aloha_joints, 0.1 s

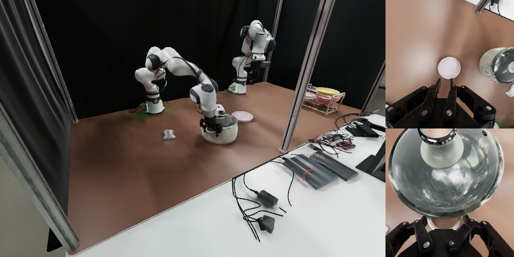R joints -2 47 13 -79 4 119 -112, 695 -374 89, -12 21 -97, 90 44 -2, 88. L joints -20 15 -20 -96 3 115 -58, 521 127 311, 4 -8 -100, 30 -95 9, 30. Camera 1515 -983 726, -75 43 -51, 50 87 0
[-0.342, 0.268, -0.357, -1.682, 0.056, 2.012, -1.006, 0.34, -0.030, 0.812, 0.224, -1.375, 0.074, 2.080, -1.951, 1.00]

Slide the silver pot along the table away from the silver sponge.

[-0.465, 0.469, -0.357, -1.492, 0.129, 2.032, -1.200, 0.34, 0.005, 0.707, 0.249, -1.551, 0.082, 2.180, -1.893, 1.00]
